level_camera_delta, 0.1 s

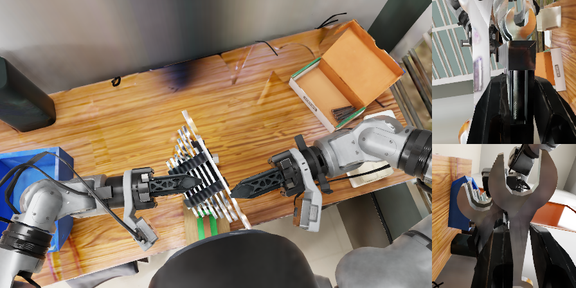R 30 506 93, -93 4 -36, 3 -98 -19, 17. L -32 535 115, 99 3 13, -5 99 16, 19. Camera 698, 0 95 31, 100 0 0

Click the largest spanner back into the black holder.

R500502499501500499483 L500500500500500500481
